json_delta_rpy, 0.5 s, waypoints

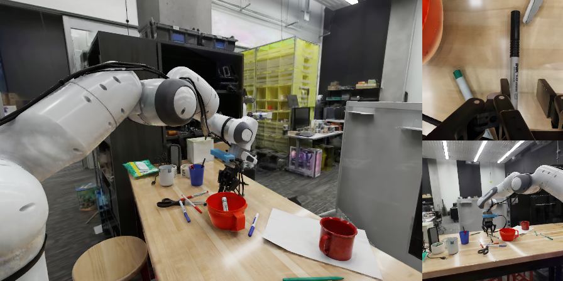R 663 1 33, -37 21 -91, 49 87 0, 34. Camera -44 -406 432, 82 54 -20, 54 -84 -1

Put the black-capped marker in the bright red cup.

{"arm": {"position": {"x": 0.2, "y": -2.7, "z": -26.0}, "rotation": {"roll": -0.2, "pitch": -0.5, "yaw": 2.3}}}
